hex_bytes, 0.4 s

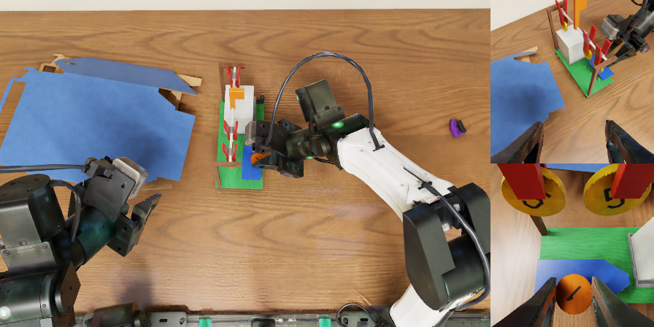R 27 792 280, -71 70 2, 4 2 100, 29. L -159 606 160, 42 62 66, 84 2 -55, 50. Camera 883, 0 95 32, 100 0 0

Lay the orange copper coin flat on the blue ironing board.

81B7F687C800800800C0E7FD8017FC8088007FA779
